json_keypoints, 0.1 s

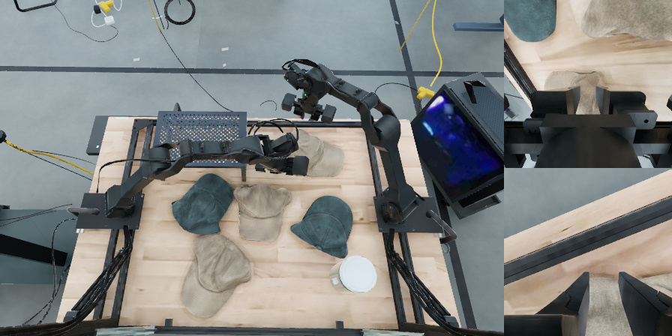R 348 -180 79, 8 -7 -99, -37 -93 4, 20. L 135 -113 76, 12 -56 -82, 30 81 -51, 20. Camera -294 14 1016, 42 1 -91, 2 -100 0
{"right": {"points": [337.8, -171.1, 198.6, 355.1, -161.1, 78.6, 340.4, -198.4, 80.1]}, "left": {"points": [121.4, -46.3, 174.4, 141.3, -96.9, 65.6, 129.3, -129.3, 85.9]}}

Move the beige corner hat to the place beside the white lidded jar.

{"right": {"points": [335.3, -172.3, 213.9, 355.4, -162.8, 94.3, 340.3, -200.1, 95.5]}, "left": {"points": [123.5, -45.4, 190.7, 141.6, -96.2, 81.8, 129.8, -127.8, 101.5]}}
